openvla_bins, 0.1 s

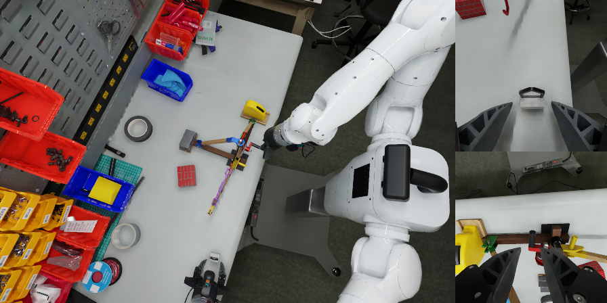R 127 -29 881, -32 14 94, -40 88 -26, 24. L -52 398 861, 12 -36 92, 98 22 -4, 50. Camera 966, 0 -27 -96

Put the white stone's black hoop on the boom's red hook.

128 128 128 128 128 128 81 128 128 131 130 128 128 164
